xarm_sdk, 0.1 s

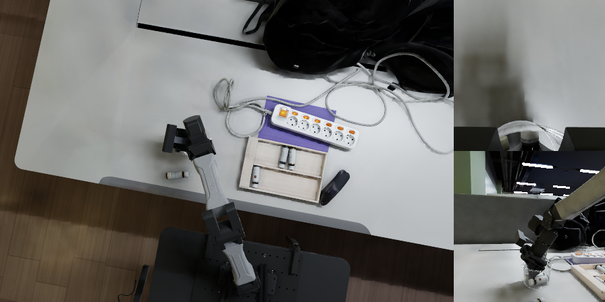R 446 279 21, 14 51 -85, 99 -3 14, 17. Camera 326 114 1508, 7 2 -100, 18 -98 -1
arm.set_servo_cartesian([445.7, 278.7, 21.4, 170.5, -30.4, 93.2])
arm.set_gripper_position(196)

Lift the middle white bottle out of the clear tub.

arm.set_servo_cartesian([445.7, 278.7, 24.5, 170.5, -30.4, 93.2])
arm.set_gripper_position(140)
